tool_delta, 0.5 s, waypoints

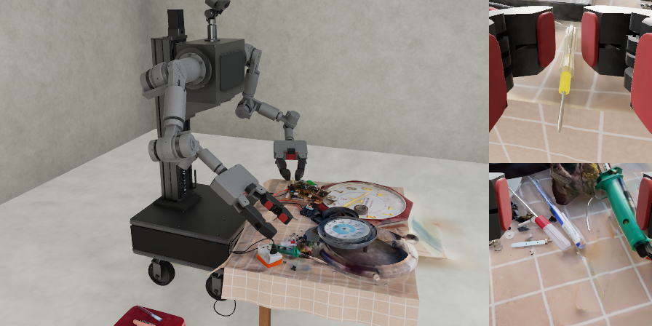R 128 779 1462, 71 55 -44, -53 2 -85, 106. L 239 825 2058, -4 31 -95, -100 5 5, 35. Base. Camera 861, 0 34 94, 100 0 0

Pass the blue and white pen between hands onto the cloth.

R505508515488495507500 L560496469500501499571 B500500503
